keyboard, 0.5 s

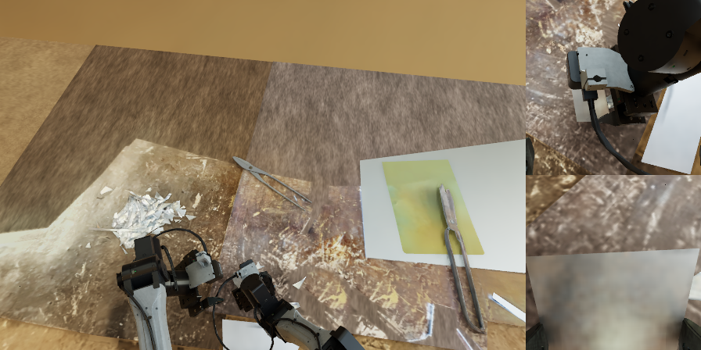R -49 1067 299, -37 70 61, 86 1 51, 73. L -125 863 243, 67 71 23, 33 -1 -94, 94. Camera 1099, 0 84 55, 100 0 0

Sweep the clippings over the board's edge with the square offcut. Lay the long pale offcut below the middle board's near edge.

R> d20 r1 s33 e1 x18
